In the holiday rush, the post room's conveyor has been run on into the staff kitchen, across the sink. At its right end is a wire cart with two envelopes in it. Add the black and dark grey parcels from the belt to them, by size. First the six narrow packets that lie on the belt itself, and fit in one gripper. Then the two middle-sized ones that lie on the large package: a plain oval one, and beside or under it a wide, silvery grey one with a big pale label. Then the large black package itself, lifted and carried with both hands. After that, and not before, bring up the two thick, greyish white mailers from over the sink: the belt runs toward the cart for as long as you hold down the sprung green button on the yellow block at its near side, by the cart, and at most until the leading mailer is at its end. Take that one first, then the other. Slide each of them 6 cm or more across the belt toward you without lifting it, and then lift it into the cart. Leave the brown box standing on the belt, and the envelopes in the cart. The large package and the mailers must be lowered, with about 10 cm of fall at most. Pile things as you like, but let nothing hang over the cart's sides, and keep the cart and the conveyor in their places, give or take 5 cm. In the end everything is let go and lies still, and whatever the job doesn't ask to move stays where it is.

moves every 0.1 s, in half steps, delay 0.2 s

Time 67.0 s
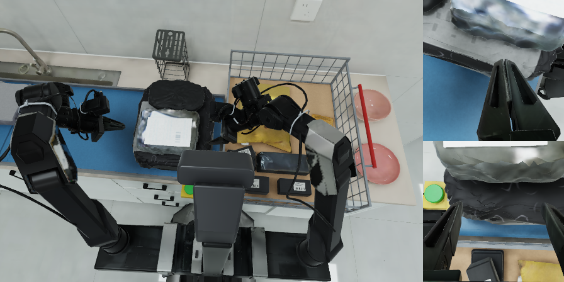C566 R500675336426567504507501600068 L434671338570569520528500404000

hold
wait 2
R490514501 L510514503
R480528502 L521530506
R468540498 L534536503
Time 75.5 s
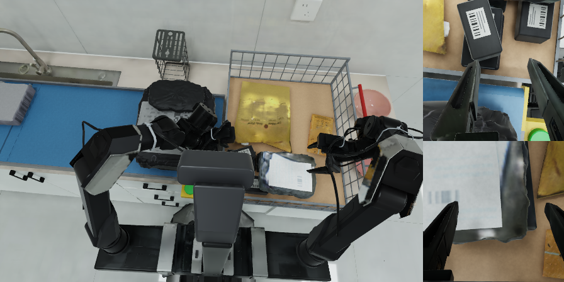C566 R577690321437577510520503598075 L512686324566575500505495400050

R384480581507494512500 L392456584502492500506
R382482581507496512500 L390460587504488498500
R380482577507498514500 L388466587504486498500
R379484575507500515500 L386470585506484496500
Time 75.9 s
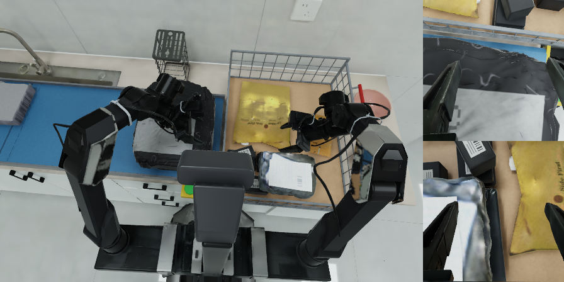C566 R555686337431571511519503598075 L491677339566575500506495400077

R377486574507502517500 L386478585506484494500
R377486572507506517500 L384484583507486491500
R375488572509508517500 L384500585505486486500
R375486572509510517500 L382516585503486484500
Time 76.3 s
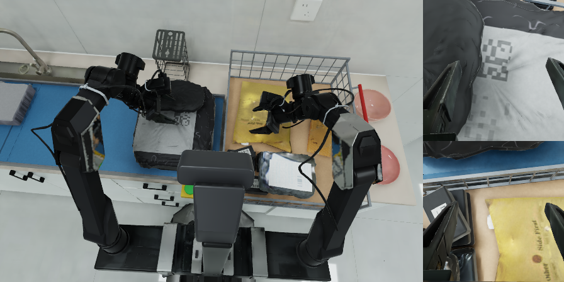C566 R532684352424563516522502597075 L469671354569572509513499401077

R384494561509510515500 L398538580503488482500
R394502552507510514500 L415550575502490480500
R420508534505508510500 L446550552499494484500
R442506522505504508500 L469546536499494490500
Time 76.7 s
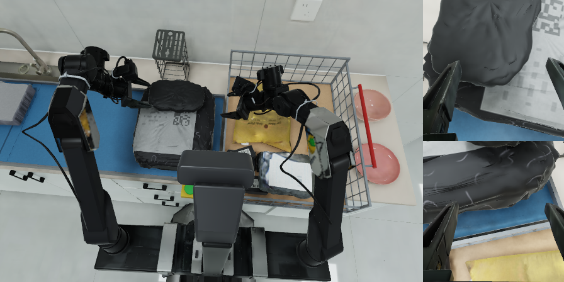C566 R510682366420554526531501595075 L449674370578561516519501402077

R471500508 L489526517
R486494501 L496506504
R494490498
R494490498
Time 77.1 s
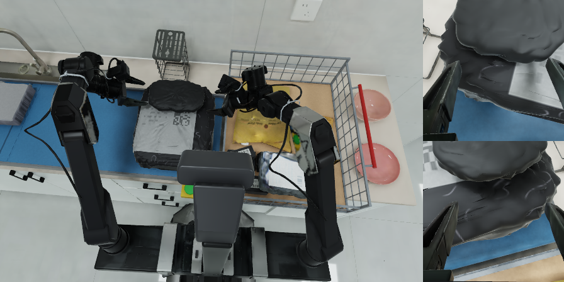C566 R502685370419551529534501594075 L444681376581556518522501402077

R494490498
R494490498
R496492498
R498494500
hold
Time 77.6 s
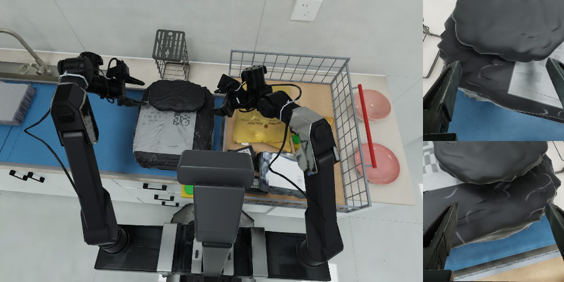C566 R501684370419551529534501594075 L444681376581556518522500402077

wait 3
R488510499 L502512500500502500500
R478520498500504500500 L502524498500504500500
R465528495500506500500 L508536495498506500500
R459540493 L514542495496508500500
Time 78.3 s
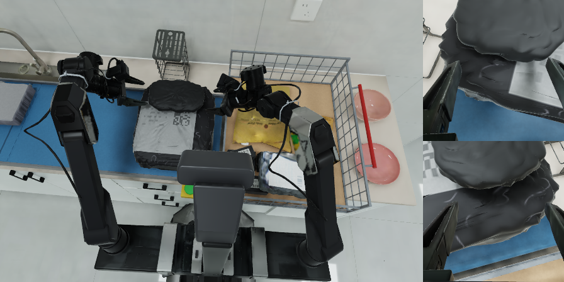C566 R500684370419549531535499594075 L444681376581556518521501402077

R458530495 L526532494498506500500
R460518501498500498500 L536518493
R462506503 L539506489
R464502501 L539502489498504500500
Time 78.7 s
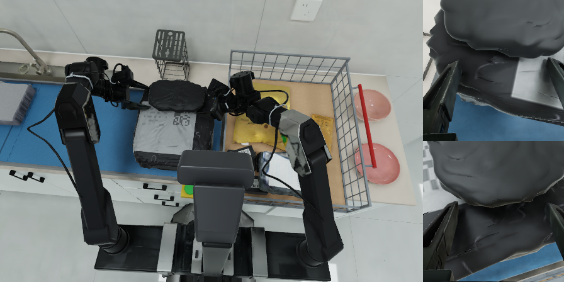C566 R492689370420550532537500593075 L446687376582556516519501402077

R478484500500498502500 L523484490
R488464499 L512466493500502498500
R492456499 L512458495
R492454499 L512456497
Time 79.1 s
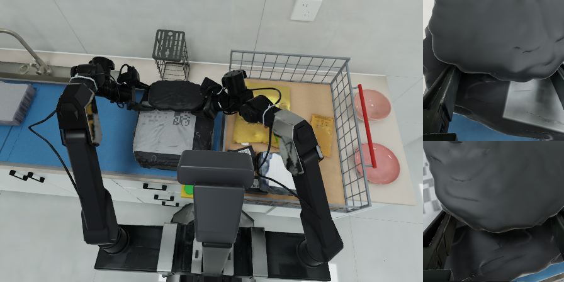C566 R488688371420551532538500593076 L450686375581556515519499402077

R492470499 L510472497
R494484498 L510488499
R494494496 L510496497
R494496496 L510498497
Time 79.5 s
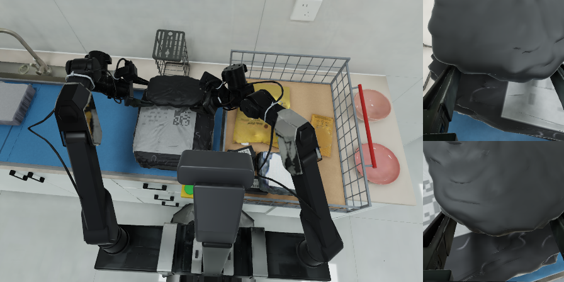C566 R488682371420550532538500593076 L450680375581556516518501402077

R494496496 L510498497
R496498498 L510498497
R496498498 L510498497
R496496498 L508498497
R496496498 L508498497
R496496498 L506498498
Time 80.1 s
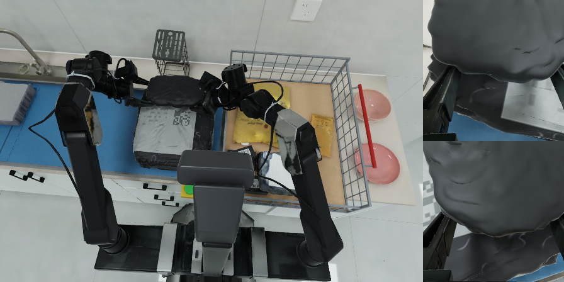C566 R488682371420550532538500593076 L451680375582556515518500402077

hold
L494500500
L494500500
L494500500
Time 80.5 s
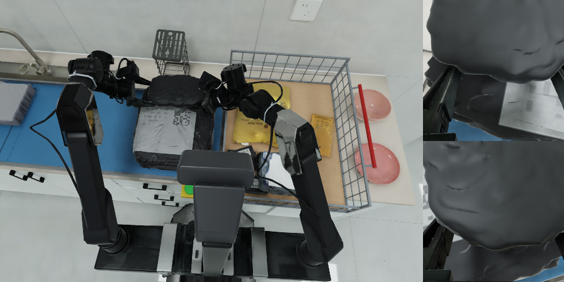C566 R487681370419549532537500593076 L452680374582555514517500401077

L496500500
L496500502
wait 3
R515498489502500500500 L517500487500500500500
R526494476502498502500 L536498475502502498500
R557494458 L567496453
R578494448 L588500441
R595496435500502498500 L601502430502506498500
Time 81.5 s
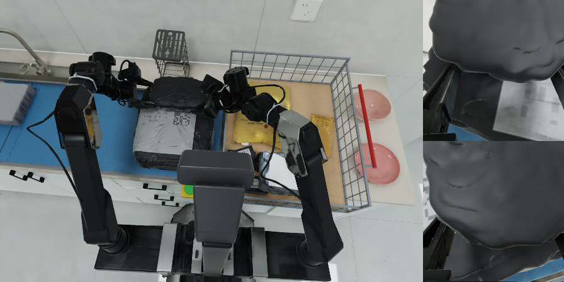C566 R490682367419549531536501593076 L455680372582555516518501402077

R601498430500504496500 L605504426502508496500
R603500426498504494500 L607506424502510496500
R605500428498504494500 L607506426502510498500
R605500428497504492500 L607504426502510496500
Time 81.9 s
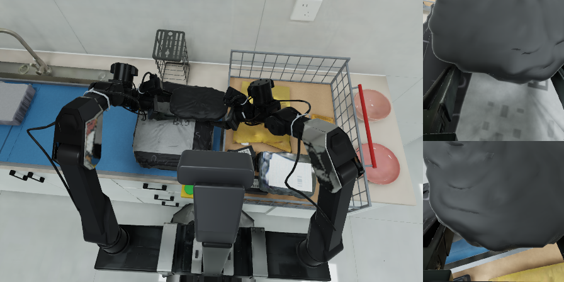C566 R507682355420551532538501593076 L473680361583554515517501402077

R605500428499506492500 L607504428502510496500
R603502428500506494500 L605504428502510496500
R603504428498506494500 L607504426502510496500
R603506428498504494500 L607504426502508496500
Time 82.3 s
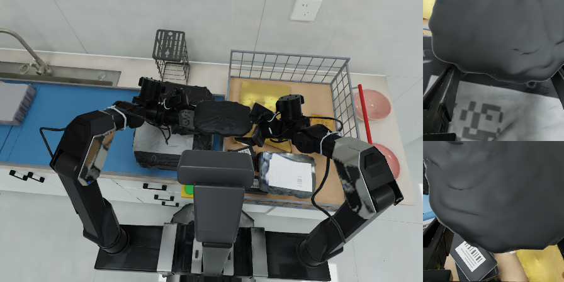C566 R527683341424556533540500592076 L493682348584553512514501401077

R603506430 L607504426502506496500
R603508430498504498500 L607506426502506496500
R605510432498506498500 L607508426500506498500
R603510434498506500500 L607510426
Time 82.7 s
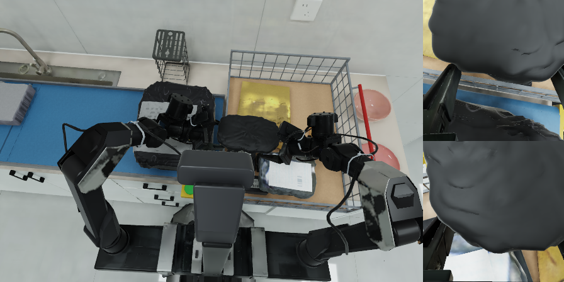C566 R549685326426558533540500592076 L515683333585551511512501401077

R603512436496508500500 L607510426
R602520438494510500500 L603514428
R596526443492512503500 L601518432
R573540458490512505500 L578532448
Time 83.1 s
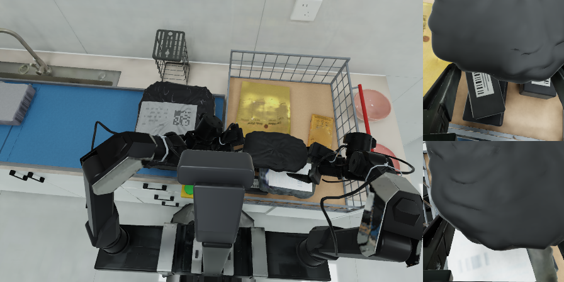C566 R566686313426559533538497592076 L532686321585552509511500401077

R552548472490510507500 L557542462
R527546482492504505500 L531544482
R509540489492506505500 L513540491
R514524493 L496524498
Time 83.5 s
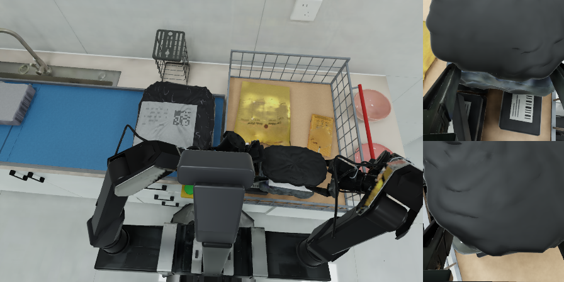C566 R579694306427559535542498591076 L545693313585552508510500400077

R523510492 L484516503500498502500
R535504491 L476506506
R540502493 L475498508
R534502493 L481496507
